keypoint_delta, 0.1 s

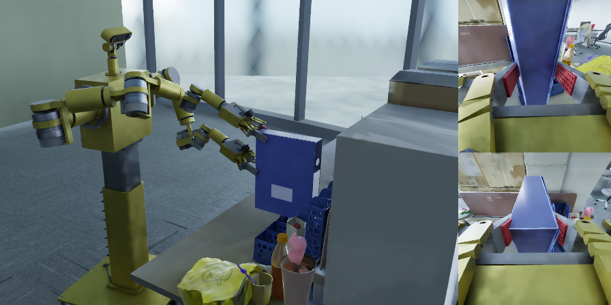R 142 539 1652, 77 41 -48, -53 0 -85, 49. L 124 679 1665, 63 25 -74, -76 0 -65, 56. Base. Camera 941, 0 34 94, 100 0 0

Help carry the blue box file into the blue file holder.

R500500500493500487508500512 L500500500505500504495500496 B510498500
